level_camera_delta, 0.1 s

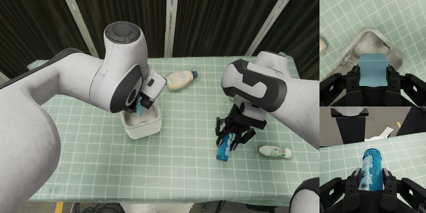R 229 757 176, -28 75 -60, -95 -13 28, 38. L -75 659 291, -1 100 -2, -53 -2 -85, 42. Camera 874, 0 92 39, 100 1 0

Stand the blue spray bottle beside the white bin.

R471482528530465522462 L502570500501500499460
